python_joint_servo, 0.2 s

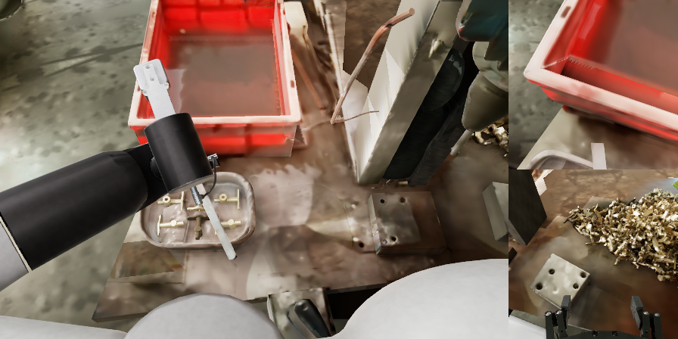R joints -72 31 83 -126 51 35 53, 247 -450 225, 76 27 -59, 33 -94 -1, 69. L joints -71 79 89 -126 -136 8 65, 384 304 85, 45 9 -89, 36 -93 9, 69. Camera 2 201 705, 53 -2 -85, -2 -100 1
right.servo_j([-1.253, 0.539, 1.454, -2.192, 0.884, 0.618, 0.931])
right.gripper.move(0.069)
left.servo_j([-1.235, 1.371, 1.552, -2.202, -2.371, 0.142, 1.127])
left.gripper.move(0.069)

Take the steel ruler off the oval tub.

left.servo_j([-1.358, 1.303, 1.675, -2.214, -2.410, 0.058, 1.216])
